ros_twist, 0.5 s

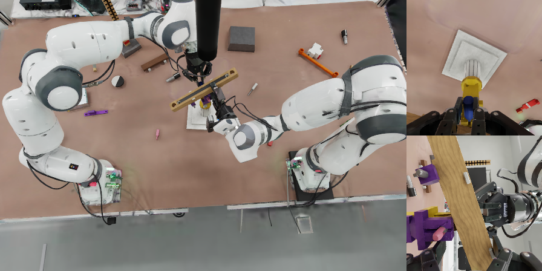R 306 -54 277, 94 34 -1, 1 0 100, 70. L 350 -4 252, -36 -13 -92, 35 -94 -1, 16. Camera -177 11 1164, 29 -1 -96, -6 -100 0

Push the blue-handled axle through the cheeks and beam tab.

right_twist: {linear: {x: -0.059, y: -0.022, z: 0.039}, angular: {x: 0.00, y: 0.02, z: 0.00}}
right_gripper: {position: 0.071}
left_twist: {linear: {x: 0.000, y: -0.001, z: 0.000}, angular: {x: 0.00, y: 0.00, z: 0.00}}
left_gripper: {position: 0.000}
